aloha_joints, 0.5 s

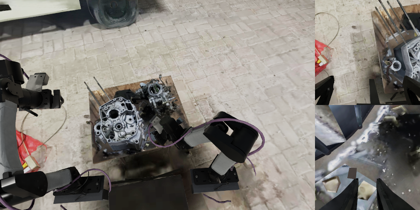R joints 46 95 25 25 -2 -2, 238 -49 21, 46 54 -70, 76 -65 0, 24. L joints 14 74 91 -80 6 11, 271 360 303, 46 1 -89, 2 -100 0, 90. Camera -118 -36 872, 52 -4 -85, -7 -100 0
[0.237, 1.297, 1.581, -1.389, 0.100, 0.200, 1.00, 0.811, 1.655, 0.430, 0.442, -0.043, -0.041, 0.27]

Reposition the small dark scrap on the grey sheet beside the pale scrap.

[0.237, 1.297, 1.581, -1.389, 0.100, 0.200, 1.00, 0.811, 1.656, 0.430, 0.450, -0.043, -0.041, 0.43]
